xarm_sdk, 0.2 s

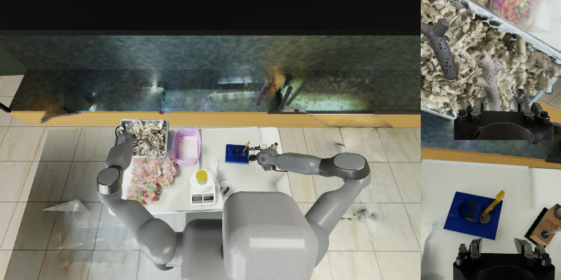R 502 -197 187, 37 6 -93, 14 -99 -1, 59. L 633 618 158, 42 24 -88, -48 88 1, 49. Camera 30 57 1448, 42 2 -91, 1 -100 -1
right.set_servo_cartesian([501.6, -197.2, 187.4, -179.6, -21.8, 8.0])
right.set_gripper_position(565)
left.set_servo_cartesian([632.7, 617.9, 157.8, 179.1, 28.9, -151.6])
left.set_gripper_position(469)

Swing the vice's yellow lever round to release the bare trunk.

right.set_servo_cartesian([501.6, -197.0, 187.4, -179.5, -21.8, 8.1])
right.set_gripper_position(575)
left.set_servo_cartesian([615.6, 602.8, 198.7, 179.9, 28.8, -151.7])
left.set_gripper_position(479)
